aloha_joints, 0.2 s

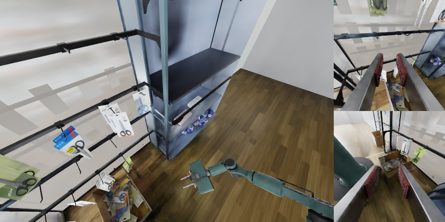R joints 146 -73 12 47 -50 55 -120, 444 -98 621, -23 85 -48, 96 26 0, 30. L joints -34 -121 85 -106 10 -51 -4, 218 475 729, 89 39 -23, 40 -92 0, 20. Base. Camera 303 0 1383, 68 0 -73, 0 -100 0
[-0.599, -2.113, 1.483, -1.854, 0.169, -0.886, -0.063, 0.23, 2.547, -1.278, 0.209, 0.820, -0.881, 0.953, -2.099, 0.35, 0.000, 0.000, 0.000]

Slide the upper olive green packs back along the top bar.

[-0.593, -2.123, 1.489, -1.861, 0.170, -0.875, -0.063, 0.23, 2.547, -1.278, 0.209, 0.820, -0.881, 0.953, -2.099, 0.35, 0.000, 0.000, 0.000]
